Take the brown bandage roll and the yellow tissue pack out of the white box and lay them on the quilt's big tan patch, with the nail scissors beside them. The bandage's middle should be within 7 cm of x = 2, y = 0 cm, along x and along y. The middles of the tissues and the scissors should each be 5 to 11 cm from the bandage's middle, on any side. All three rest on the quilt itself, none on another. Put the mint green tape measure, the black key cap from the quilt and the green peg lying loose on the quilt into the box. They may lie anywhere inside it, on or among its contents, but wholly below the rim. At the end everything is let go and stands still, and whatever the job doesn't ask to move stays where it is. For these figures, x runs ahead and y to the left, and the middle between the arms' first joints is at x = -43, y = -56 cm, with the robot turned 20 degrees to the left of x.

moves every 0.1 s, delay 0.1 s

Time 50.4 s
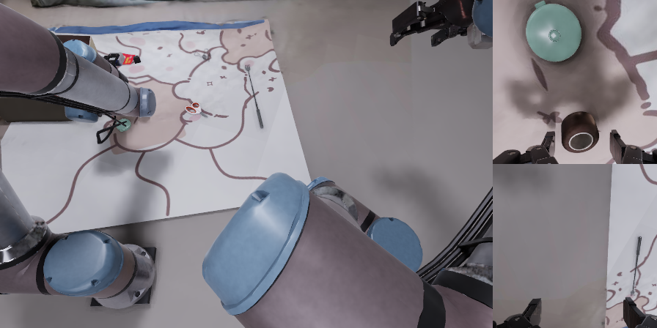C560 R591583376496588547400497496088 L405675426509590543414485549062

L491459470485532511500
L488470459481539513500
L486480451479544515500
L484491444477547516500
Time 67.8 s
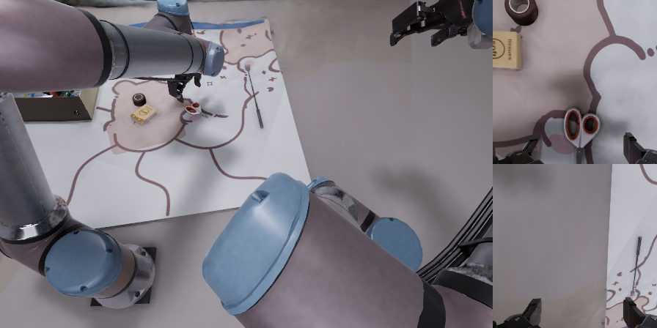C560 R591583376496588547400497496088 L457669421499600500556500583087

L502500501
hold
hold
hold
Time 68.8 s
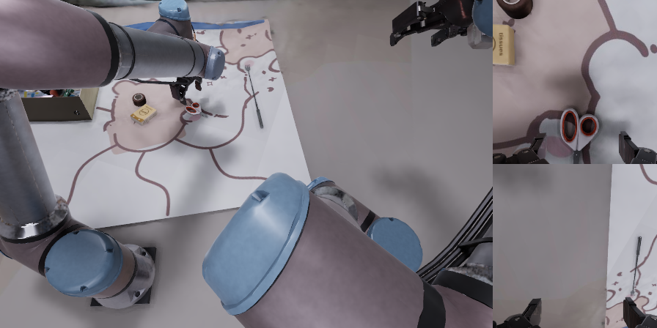C560 R591583376496588547400497496088 L457676421500600500556500583078

L499542499
L499529499
L499518499
L499510499
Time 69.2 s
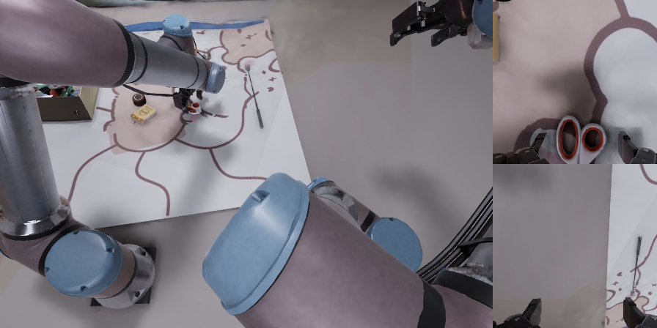C560 R591583376496588547400497496088 L457685421500600500555500583078

L500506499
L500503499
hold
hold
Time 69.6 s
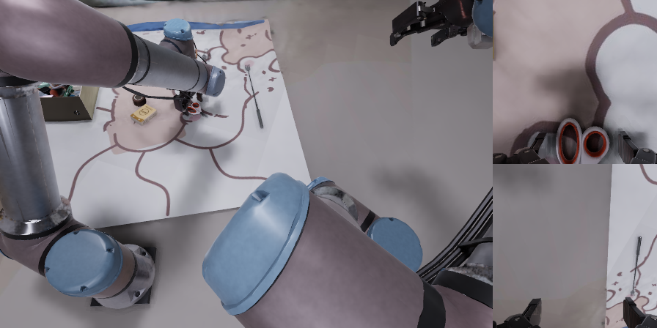C560 R591583376496588547400497496088 L457687421500600500555500583078

hold
L500498500
L500498500
L500498500
L500498500
L501498500
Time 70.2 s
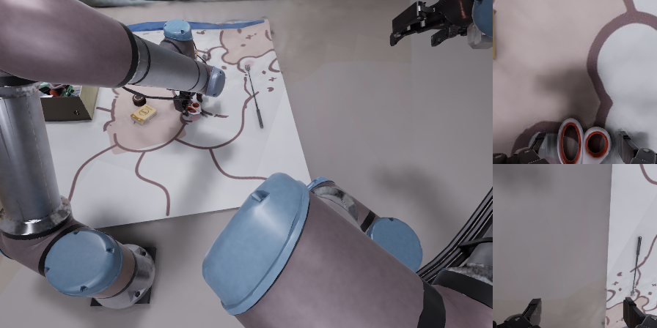C560 R591583376496588547400497496088 L457687421500600500555500583078

hold
hold
hold
hold
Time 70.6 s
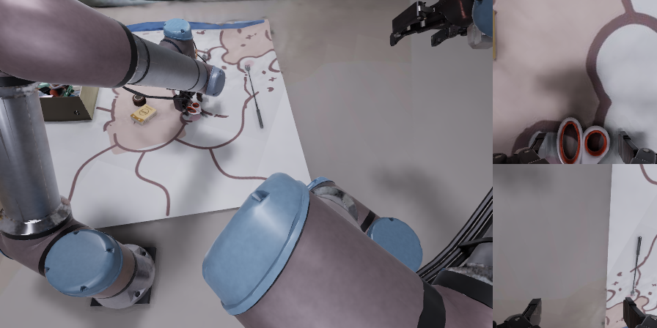C560 R591583376496588547400497496088 L457686421500600500555500583078

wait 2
L499500500500500500460
L499500500500500500460
L499500500500500500460
hold
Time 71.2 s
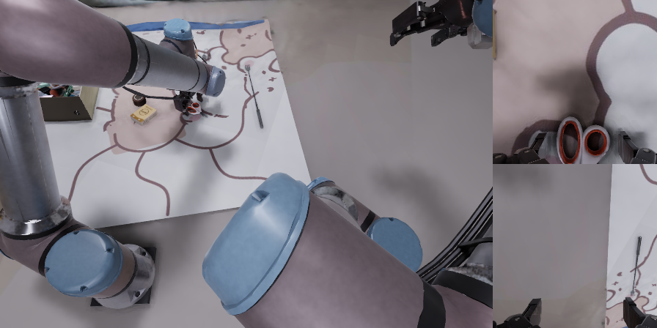C560 R591583376496588547400497496088 L457687421500600500555500583065

L499500501500501500460
L500500500500501500460
L499485501500500500460
L499471501500499500460
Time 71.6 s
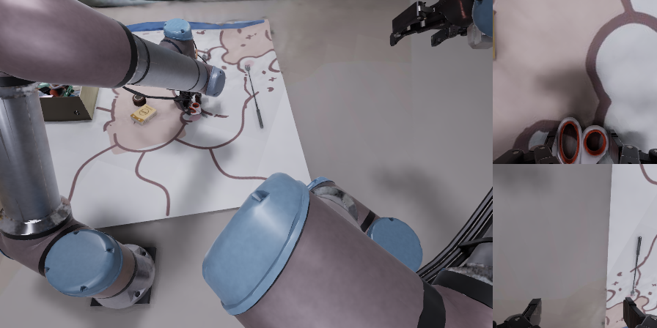C560 R591583376496588547400497496088 L457686421500600500556500583058

L491456505500496500490
L483446511500494500490
L464448521500491500490
L447453530500488500490
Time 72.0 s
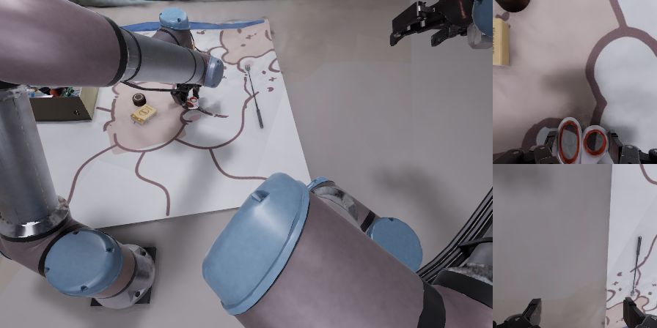C560 R591583376496588547400497496088 L454676422500600500553500585058

L428471541500485500490
L414486548500482500490
L416509547500483500490
L421527543500484500490
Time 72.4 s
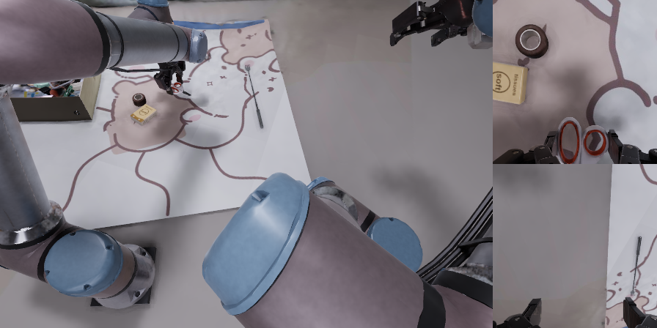C560 R591583376496588547400497496088 L437670432500600500542500591058

L441540532500488500490
L460547522500491500490
L476544513500495500490
L488538507500497500490
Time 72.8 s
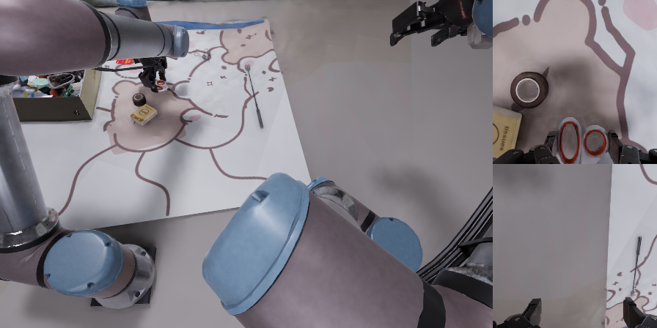C560 R591583376496588547400497496088 L423679439500600500533500594058

L494526504
L497517501
L499511500
L499506500
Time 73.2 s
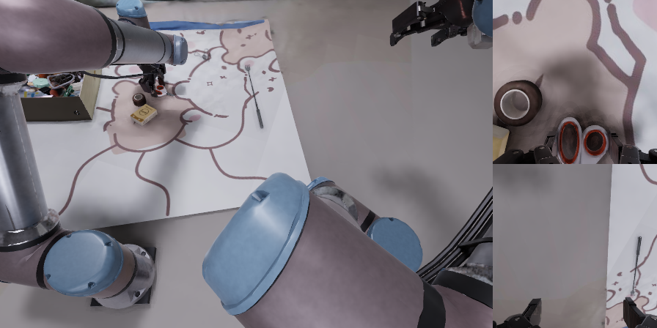C560 R591583376496588547400497496088 L422684440500600500532500595058

L500504500
L500503500
L500502500
hold
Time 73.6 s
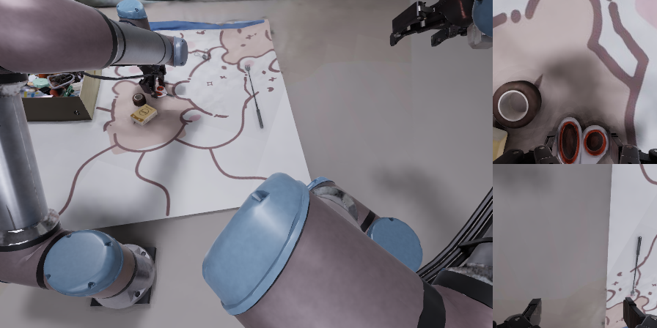C560 R591583376496588547400497496088 L421685440500600500532500595058

hold
hold
hold
hold
L500499500500500500520
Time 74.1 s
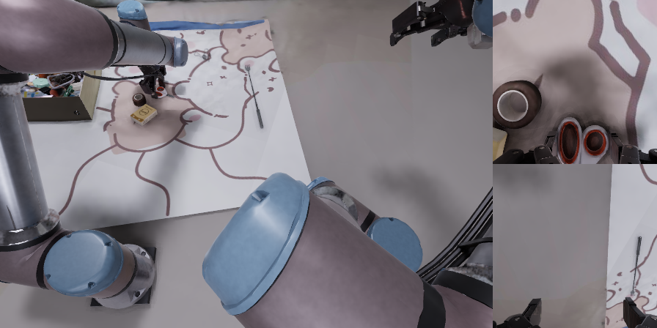C560 R591583376496588547400497496088 L421685440500600500532500595058

L500499500500500500520
L500487500500500500520
L500475500500500500520
L498463505500497501516
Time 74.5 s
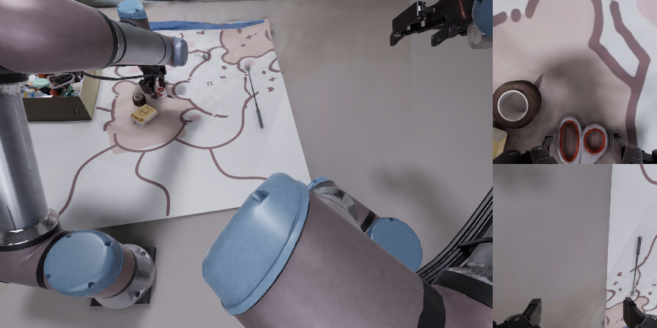C560 R591583376496588547400497496088 L421685440500600500532500595076

L495455510500494502500
L485454526500487503500
L476455540500481505500
L465461559500472507500
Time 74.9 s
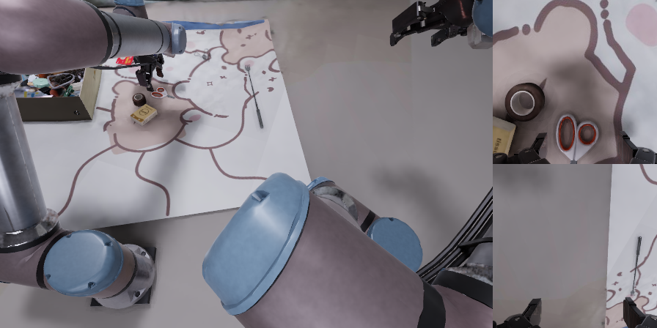C560 R591583376496588547400497496088 L419674444498600500525501597078

L457469573500465509500
L451478583500460510500
L447484589500457510500
L447491587500459510500
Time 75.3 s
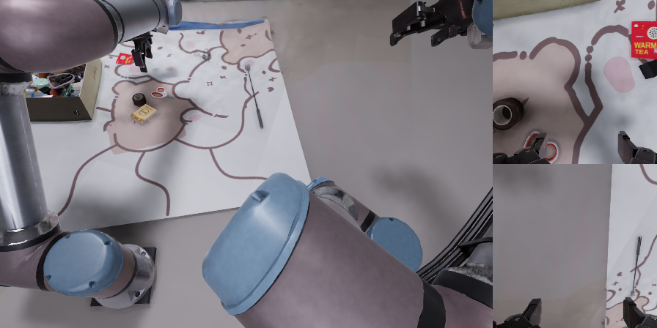C560 R591583376496588547400497496088 L409667462491600498496502600078

L449495585500463509500
L456499571500471507500
L463501559500478505500
L474502539500486504500
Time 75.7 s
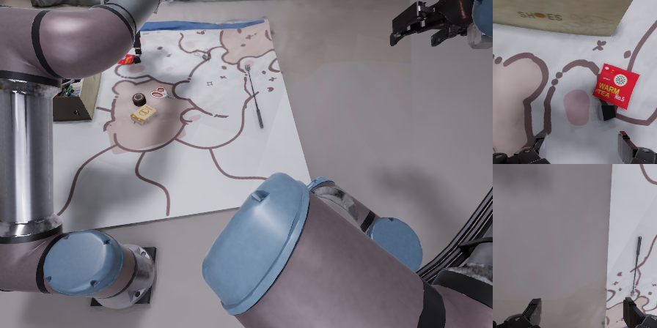C560 R591583376496588547400497496088 L397665482485599495467500595078

L484502524500491502500
L491502512500495501500
L495502506
L498502502
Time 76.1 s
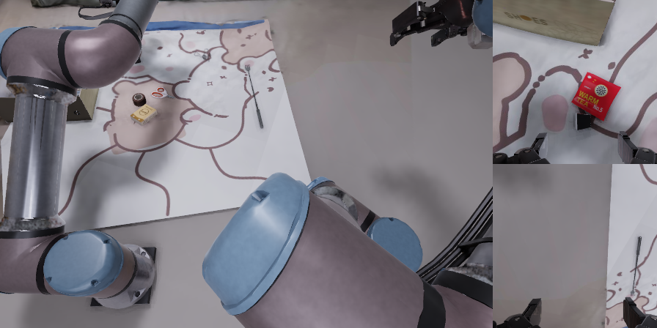C560 R591583376496588547400497496088 L394665488484599494461500592078

L499501501
hold
hold
hold
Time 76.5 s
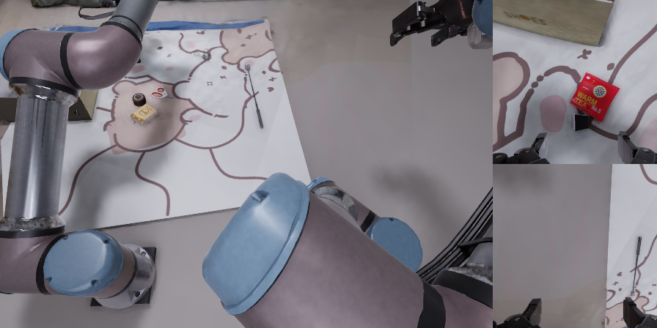C560 R591583376496588547400497496088 L393665488484599493460500592078

hold
L498515499500500500468
L495529499500499500468
L493543498500499500468
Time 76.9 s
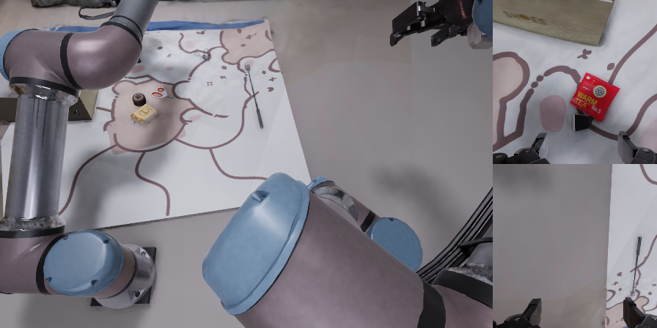C560 R591583376496588547400497496088 L393667488484599493460500592078

L491552497
L492548497499499500482
L493541497
L496528497
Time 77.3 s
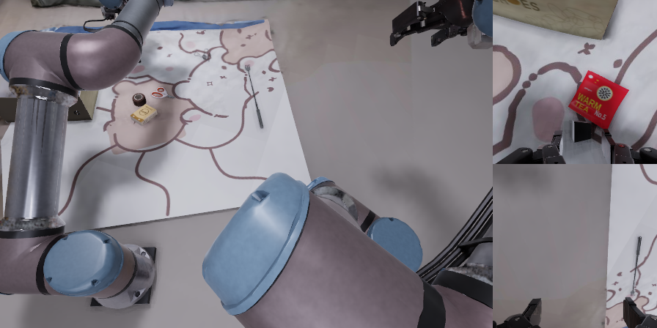C560 R591583376496588547400497496088 L391678487484598493459500591046

L497518498
L499510499
L499505499
L500503499
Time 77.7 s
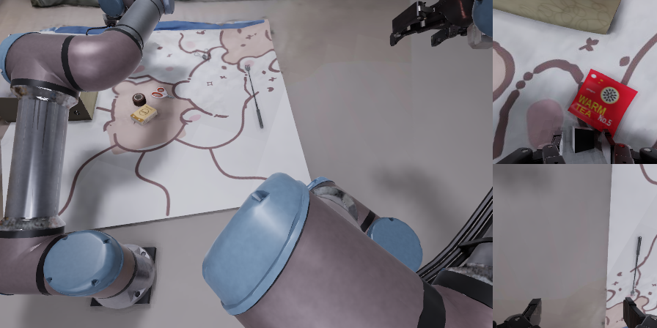C560 R591583376496588547400497496088 L390682487484598493459500591046

hold
hold
hold
hold
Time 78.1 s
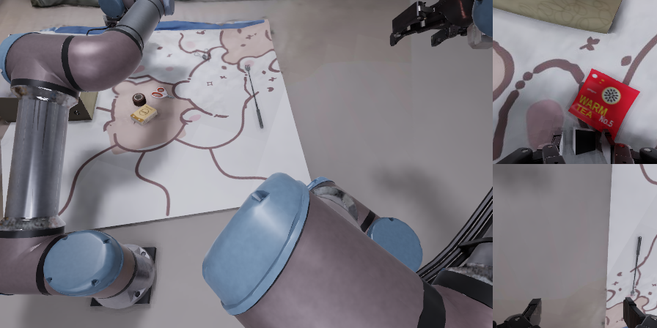C560 R591583376496588547400497496088 L390683487484598492459501591046

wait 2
L500498501
L500498501501500500460
L500498501501500500460
L500498501501500500460
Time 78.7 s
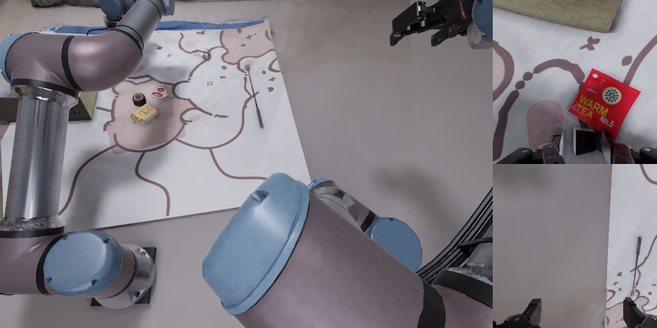C560 R591583376496588547400497496088 L390683487484598492459500591046

hold
L500499500500501500468
L500500500500501500477
L502488500500500500477
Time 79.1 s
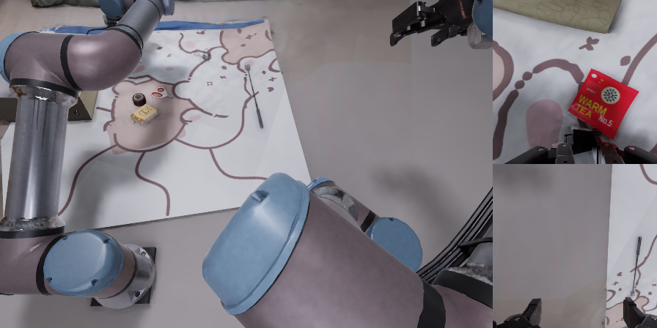C560 R591583376496588547400497496088 L390683487484599493459500591023

L503476501500500500477
L502455499
L500436498500501500490
L490422490500502500490
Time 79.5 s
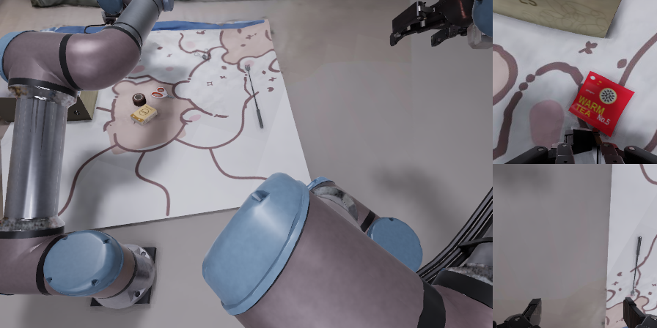C560 R591583376496588547400497496088 L391676487484599493459500591023

L480413481500504500490
L463415469500505500490
L449418459500505500490
L437431448499506500490
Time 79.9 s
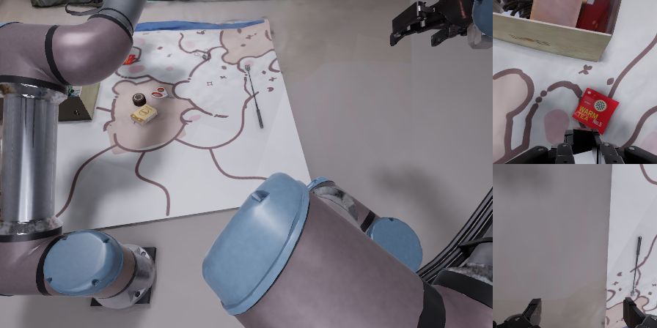C560 R591583376496588547400497496088 L385655482484599494463500593023

L429442441499507500490
L422455435499507500490
L418466432500507500490
L415477430500507500490
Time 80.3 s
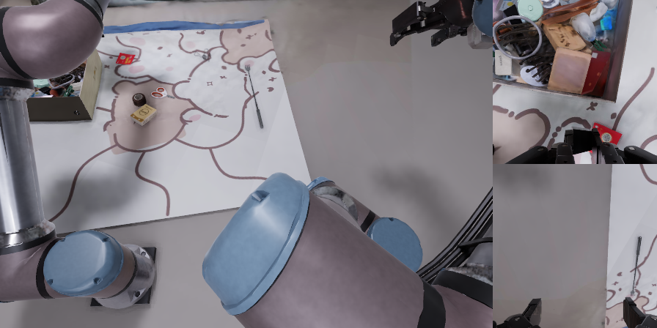C560 R591583376496588547400497496088 L368642468484599494468500595023

L413486429500508500490
L412495428500508500490
L411503428500508501490
L412511428500507501490
